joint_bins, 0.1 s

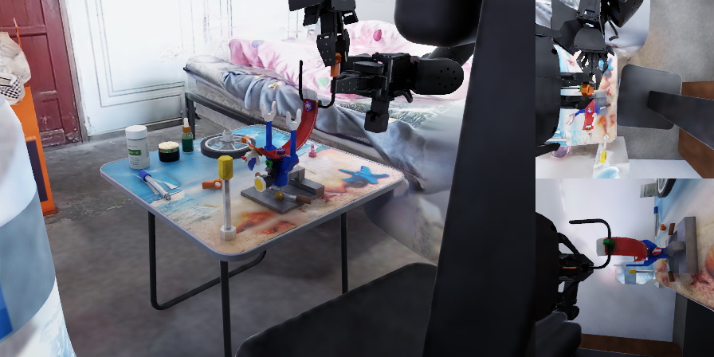R joints -43 -60 106 -90 123 53 -40, 294 -109 237, 1 100 2, -100 1 0, 5. L joints -87 8 -101 -95 11 -4 -83, 296 -99 296, -25 4 -97, 0 100 4, 22. Camera -349 657 461, 69 -61 -40, -66 -75 0

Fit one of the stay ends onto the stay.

128 128 128 128 128 128 128 0 128 131 128 124 126 127 132 0
